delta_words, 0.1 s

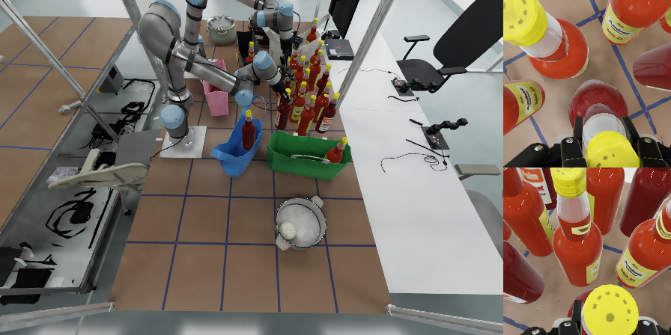R 205 778 908, 50 85 18, 34 0 -94, 38. L 231 777 1210, 15 98 -8, -47 0 -88, 37. Camera 1007, 1 86 50, 100 -1 0

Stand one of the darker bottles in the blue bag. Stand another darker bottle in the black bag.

R left 2 up 26 near 4 tipaway 0 close 38 L left 4 up 21 away 9 cw 1 close 37
